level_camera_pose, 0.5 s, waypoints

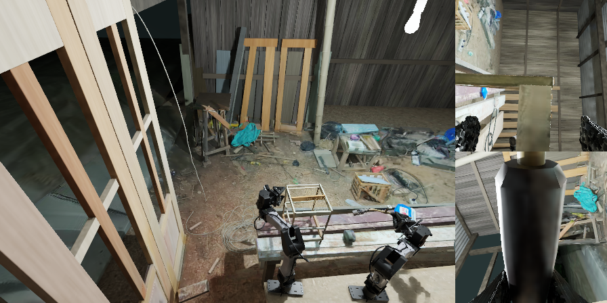R 981 1132 917, -6 -2 100, -20 98 1, 27. L 347 1105 1070, 83 -1 56, -2 -100 2, 75. Camera 1453, 0 59 81, 100 0 0
R745783479494498600480598501027 L587776517583499556498400502075

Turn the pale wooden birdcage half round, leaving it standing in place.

R745783479494498600480598501000 L596774520591497541499400497076
